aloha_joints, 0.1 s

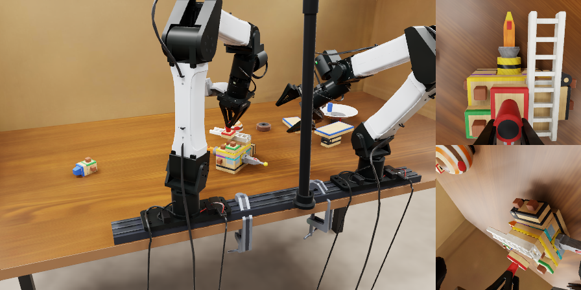R joints 5 55 28 -23 -38 95, 238 -120 134, 44 66 -60, -81 0 -59, 96. L joints -46 95 76 -68 -14 -86, 235 54 138, 21 12 -97, 62 -78 3, 18. Camera -722 420 517, 87 -30 -40, -33 -95 -1
[-0.802, 1.653, 1.328, -1.193, -0.243, -1.499, 0.19, 0.090, 0.962, 0.494, -0.394, -0.655, 1.655, 1.00]

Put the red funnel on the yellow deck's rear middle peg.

[-0.794, 1.638, 1.305, -1.183, -0.252, -1.483, 0.00, 0.090, 0.962, 0.494, -0.394, -0.655, 1.655, 1.00]
